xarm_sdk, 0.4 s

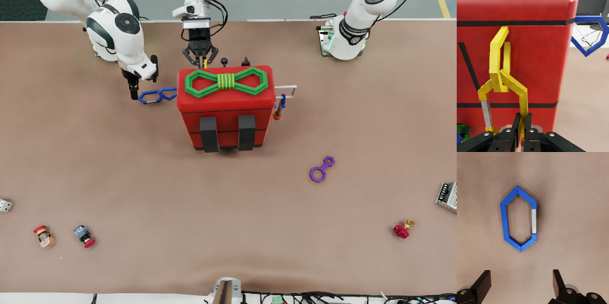R 259 -376 86, 4 -25 -97, 98 18 0, 78. L 277 -85 223, 87 5 -50, 6 -100 1, 9. Camera 863 31 1039, -33 -2 -94, -1 100 -2
right.set_servo_cartesian([259.4, -375.6, 85.8, -179.9, 14.9, 100.1])
right.set_gripper_position(739)
left.set_servo_cartesian([277.1, -84.7, 223.2, 179.3, -60.1, 3.8])
left.set_gripper_position(80)

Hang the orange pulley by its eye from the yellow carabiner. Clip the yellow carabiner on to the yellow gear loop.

right.set_servo_cartesian([259.3, -375.7, 85.9, -179.9, 14.9, 100.1])
right.set_gripper_position(741)
left.set_servo_cartesian([281.6, -86.7, 222.2, 179.1, -61.7, 4.7])
left.set_gripper_position(0)
